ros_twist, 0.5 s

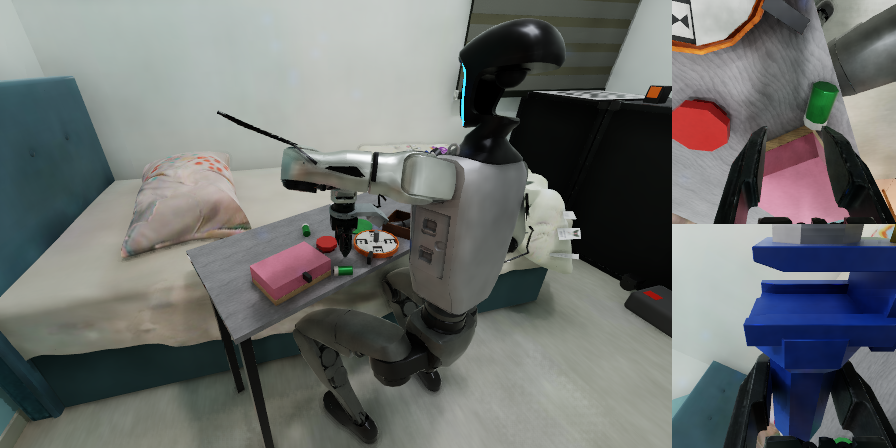R 291 -188 266, 95 -30 10, -7 -49 -87, 40. L 209 128 150, 0 2 -100, -89 46 1, 43. Camera -272 501 563, 70 -51 -49, -59 -81 0

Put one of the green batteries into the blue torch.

right_twist: {linear: {x: 0.000, y: -0.001, z: 0.000}, angular: {x: 0.00, y: 0.00, z: 0.00}}
right_gripper: {position: 0.000}
left_twist: {linear: {x: -0.020, y: 0.002, z: -0.007}, angular: {x: -0.01, y: -0.01, z: -0.09}}
left_gripper: {position: 0.042}
